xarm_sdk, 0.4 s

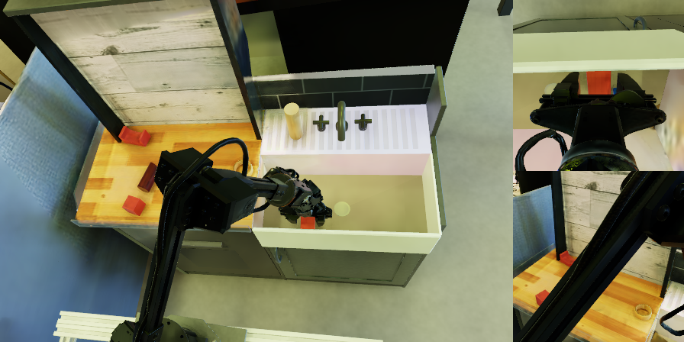R 287 -165 -43, 11 0 -99, -2 100 0, 43. Camera 11 -251 700, 44 24 -87, 15 -97 -19
arm.set_servo_cartesian([286.7, -165.4, -42.6, -180.0, 6.2, -178.9])
arm.set_gripper_position(660)

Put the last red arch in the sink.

arm.set_servo_cartesian([305.4, -129.6, 9.1, -180.2, 6.5, -173.7])
arm.set_gripper_position(679)
